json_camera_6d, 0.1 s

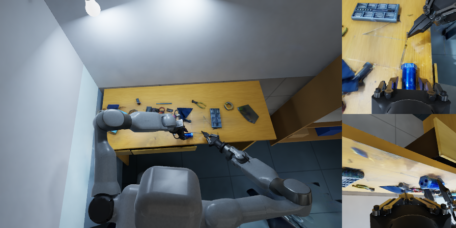R 211 123 1306, -61 -47 64, -75 60 -28, 3. L 113 144 1331, 49 31 81, 11 90 -41, 48. Camera 1289, 0 -42 -91
{"right": {"position": [0.211, 0.123, 1.306], "rotation": [0.250, 0.650, 0.717, -0.752, 0.597, -0.279], "gripper": 0.003}, "left": {"position": [0.113, 0.144, 1.331], "rotation": [0.862, -0.292, -0.414, 0.108, 0.904, -0.413], "gripper": 0.048}}

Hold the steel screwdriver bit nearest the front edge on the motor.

{"right": {"position": [0.211, 0.123, 1.307], "rotation": [0.250, 0.650, 0.718, -0.752, 0.598, -0.279], "gripper": 0.000}, "left": {"position": [0.098, 0.133, 1.309], "rotation": [0.826, -0.354, -0.438, 0.178, 0.902, -0.393], "gripper": 0.049}}
